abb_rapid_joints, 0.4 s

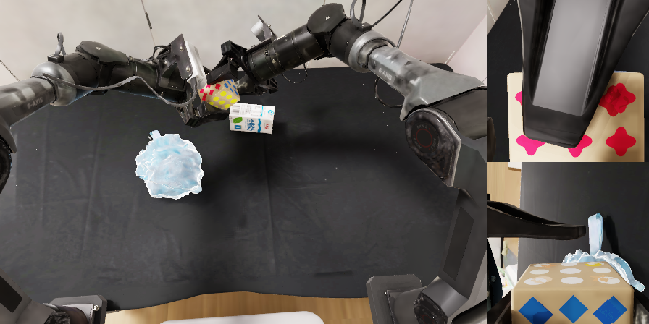R joints 20 123 -100 58 60 -13, 416 24 198, 4 82 -57, 13 -57 -81, 56. L joints -15 111 -75 -69 50 104, 400 41 188, 20 -78 -59, -97 -26 1, 99. Camera -6 3 684, 45 -2 -89, -5 -100 0
T_ROB_R: MoveAbsJ [20.2,123.2,-99.8,57.8,59.9,-12.9], vmax, fine, tool0;
T_ROB_R: g_MoveTo 55.7;
T_ROB_L: MoveAbsJ [-14.9,111.1,-74.8,-68.5,49.8,103.7], vmax, fine, tool0;
T_ROB_L: g_MoveTo 99.2;

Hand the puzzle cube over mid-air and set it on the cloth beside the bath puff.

T_ROB_R: MoveAbsJ [20.2,123.2,-99.8,57.8,60.1,-12.9], vmax, fine, tool0;
T_ROB_R: g_MoveTo 15.3;
T_ROB_L: MoveAbsJ [-15.0,110.9,-74.6,-68.5,49.4,104.0], vmax, fine, tool0;
T_ROB_L: g_MoveTo 42.9;
